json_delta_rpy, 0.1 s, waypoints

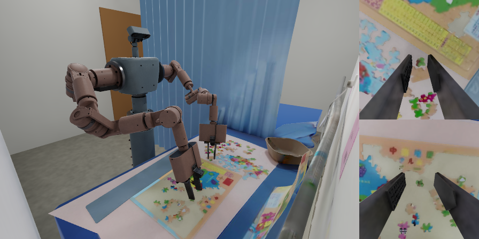R 625 -326 50, 30 0 -95, -1 -100 0, 50. L 556 -11 23, 14 -30 -94, -90 -43 0, 26. Camera 882 -820 557, -52 78 -34, 83 56 0

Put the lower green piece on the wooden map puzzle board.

{"right": {"position": {"x": -0.7, "y": 0.3, "z": -0.5}, "rotation": {"roll": 0.1, "pitch": 0.1, "yaw": 0.2}}, "left": {"position": {"x": 0.2, "y": -0.1, "z": -4.4}, "rotation": {"roll": 0.3, "pitch": -0.1, "yaw": -0.1}}}
